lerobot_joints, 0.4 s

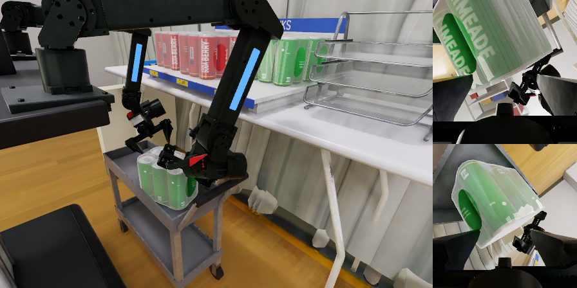R joints -16 172 61 12 -62 -65, 235 -178 -161, 15 86 -49, -71 44 56, 86. L joints -22 178 76 38 65 95, 244 -27 -163, -19 -91 -36, 83 -35 44, 86. Camera -86 -667 205, 61 65 -45, 73 -68 2
{"right_j1.pos": -16.5, "right_j2.pos": 171.6, "right_j3.pos": 60.8, "right_j4.pos": 11.9, "right_j5.pos": -62.4, "right_j6.pos": -64.6, "right_grip.pos": 100, "left_j1.pos": -21.8, "left_j2.pos": 178.0, "left_j3.pos": 76.5, "left_j4.pos": 37.9, "left_j5.pos": 65.1, "left_j6.pos": 94.7, "left_grip.pos": 100}

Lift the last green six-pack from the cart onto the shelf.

{"right_j1.pos": -15.1, "right_j2.pos": 169.2, "right_j3.pos": 57.8, "right_j4.pos": 5.1, "right_j5.pos": -70.3, "right_j6.pos": -66.9, "right_grip.pos": 100, "left_j1.pos": -22.9, "left_j2.pos": 173.3, "left_j3.pos": 74.0, "left_j4.pos": 44.0, "left_j5.pos": 70.5, "left_j6.pos": 93.0, "left_grip.pos": 100}
